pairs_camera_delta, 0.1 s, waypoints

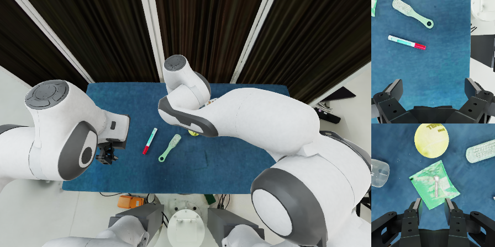R -20 -76 846, 4 33 94, -79 58 -17, 32. L -232 72 605, 1 38 93, -5 92 -38, 85. Camera 894, 0 -35 -94

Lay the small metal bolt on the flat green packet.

R: position x=-5 y=+1 z=+4 rotation rx=-1.4 ry=-2.4 rz=+0.4 grip=+1
